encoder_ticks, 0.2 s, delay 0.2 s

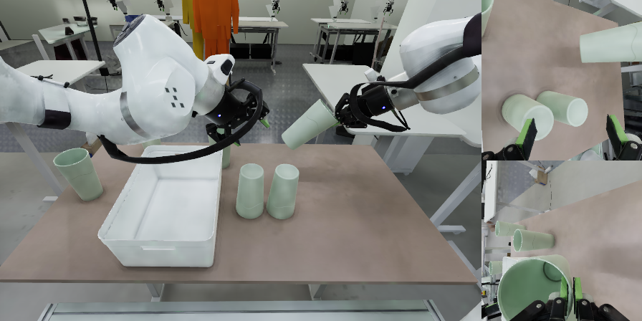R joints 37 -18 -34 -136 48 138 -19, 544 -283 233, 35 66 -67, -2 -71 -71, 6. L joints -33 -16 -12 -136 -35 160 -23, 420 -30 263, 35 -58 -73, 0 -78 62, 83. Camera -79 11 576, 78 -2 -63, -1 -100 2
2467,1841,1662,503,2599,3618,1832,6,1668,1867,1912,499,1651,3864,1789,83

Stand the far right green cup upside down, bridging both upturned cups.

2516,1763,1610,448,2778,3572,1754,0,1497,1853,2089,512,1201,3891,2174,83
